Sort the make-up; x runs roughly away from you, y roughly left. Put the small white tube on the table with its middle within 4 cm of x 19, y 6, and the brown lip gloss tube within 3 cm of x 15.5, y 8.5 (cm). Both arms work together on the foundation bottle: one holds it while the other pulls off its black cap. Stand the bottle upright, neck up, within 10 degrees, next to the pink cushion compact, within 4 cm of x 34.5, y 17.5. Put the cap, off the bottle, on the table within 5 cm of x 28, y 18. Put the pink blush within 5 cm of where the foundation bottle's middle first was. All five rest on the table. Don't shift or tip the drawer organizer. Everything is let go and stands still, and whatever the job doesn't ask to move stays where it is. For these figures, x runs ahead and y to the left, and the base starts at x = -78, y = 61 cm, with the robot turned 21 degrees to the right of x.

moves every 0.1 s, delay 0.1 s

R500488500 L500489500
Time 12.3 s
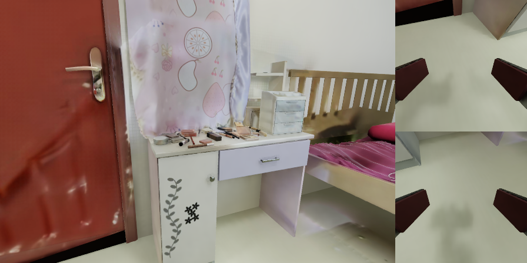C513 R599702391496568573600503502091e608662259 L397707379501566575600498500092e391664245 E500513

R497476499 L501479500
R497460499 L501464501
R497448499 L501454500
R497443500 L501450501
R497443500 L501451501
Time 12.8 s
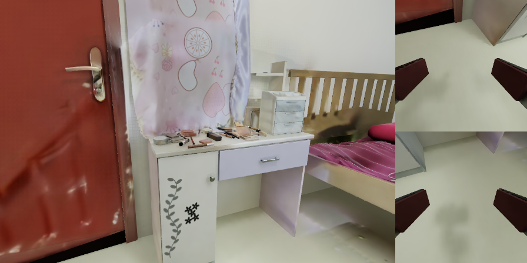C513 R599687391496568573600503503091e608662262 L397694379501566575600498501092e390664248 E500513

R497443500 L501450501
R497443499 L501450500
R497444499 L501450501
R497443500 L501450501
R496443499 L502450500
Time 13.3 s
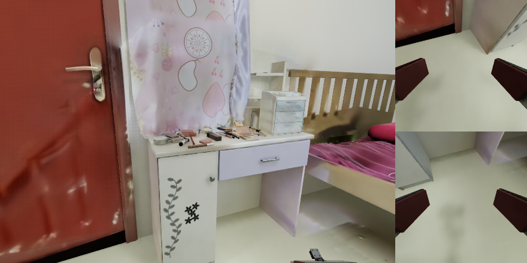C513 R599655391496568573600503503091e609656279 L397665379501566575600498501092e388662261 E500513

R495443498 L504450499500501500500
R490444494499499500500 L510451497498502500500
R485445491498499500500 L515452494497502500500
R484444491498499500500 L516451493496503501500
R483444491498499500500 L517451493496503501500
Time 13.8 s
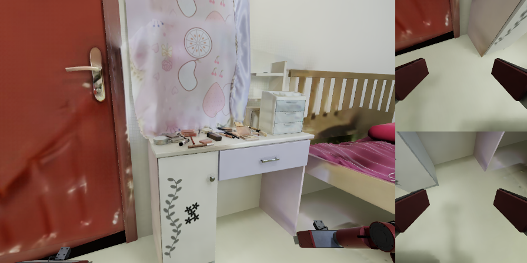C513 R596626388497570571600502502091e608643301 L401641377502570572600499498092e390655283 E500513

R483444490498499500500 L518451493497503500500
R483445490498499500500 L518452492497503500500
R483445490498499500500 L518452492496503500500
R483444490498498500500 L518451492496503500500
R483445490498498499500 L518451492497504500500
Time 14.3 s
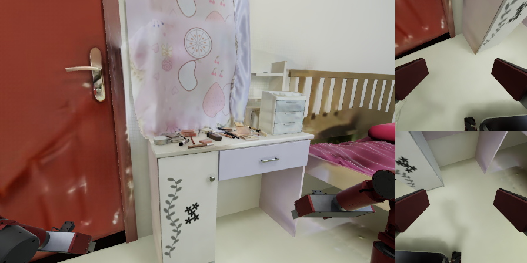C513 R589597383496574567600502504091e600619323 L409616372505576565600500493092e398637310 E500513

R484445490498499499500 L518451493497504501500
R483449490503499500500e391454496 L519451492496503501500
R484469491497499502500e425464491 L512469495
R484473491501500502500 L511470495498502499500
R492476495500500500500 L508480496
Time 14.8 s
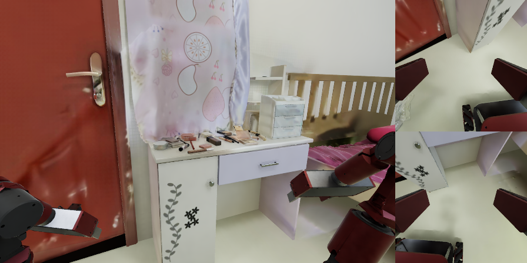C513 R586585378495575566600501507091e578606328 L421607365506580560599501489092e412626320 E500513

R496486497495499500500 L505490500
R492478495500499500500 L508480496498501500500
R493477496500500500500e487476496 L508479495
R496487498496500500500e489479497 L504489499
R491479495501499500500 L508480496498502500500
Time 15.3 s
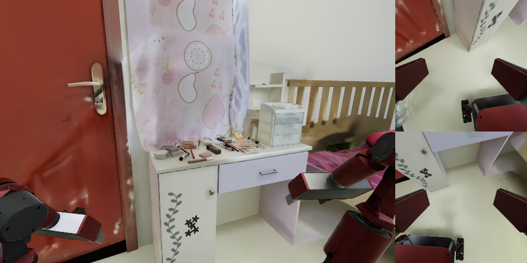C513 R580582374496577564600501504091e571602326 L420606366508581558599501485092e410623321 E500513

R492478495500499500500 L508480496
R496487497496499500500 L505490499
R492479495502500500500 L508480495498501500500
R492478496500500500500 L508480496
R496487498496499500500e491479497 L505489499
